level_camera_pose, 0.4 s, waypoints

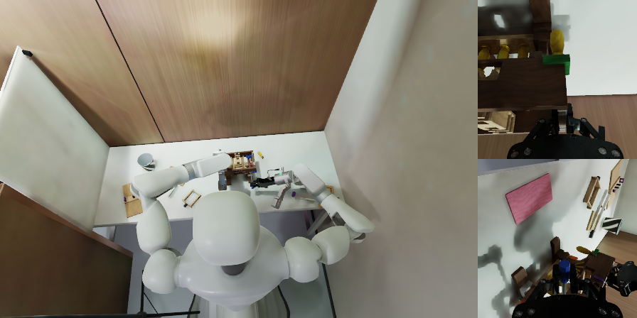R 46 1184 564, -83 56 7, -56 -83 -5, 13. L -118 1158 690, -5 86 50, -100 -2 -6, 9. Camera 1298, -2 85 52, 100 3 0
R512796391417556507444417495013 L470789422495586550400498494009

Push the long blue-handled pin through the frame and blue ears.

R511796394417556507444417495000 L470789422495586550400498494000
